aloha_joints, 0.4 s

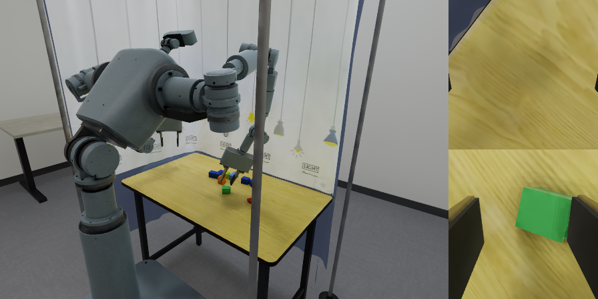R joints 53 108 -76 -81 -141 23 -66, 402 -67 70, -17 39 -90, 71 -58 -39, 50. L joints -156 -98 93 -111 10 132 -42, 448 423 145, -1 1 -100, 68 -74 -1, 88. Camera -547 -847 686, 72 60 -34, 64 -77 0
[-2.724, -1.714, 1.628, -1.935, 0.171, 2.296, -0.730, 1.00, 0.931, 1.887, -1.333, -1.408, -2.458, 0.401, -1.144, 0.57]

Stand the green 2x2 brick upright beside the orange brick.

[-2.725, -1.718, 1.632, -1.933, 0.173, 2.295, -0.732, 0.99, 0.860, 1.791, -1.278, -1.279, -2.674, 0.563, -1.772, 0.54]
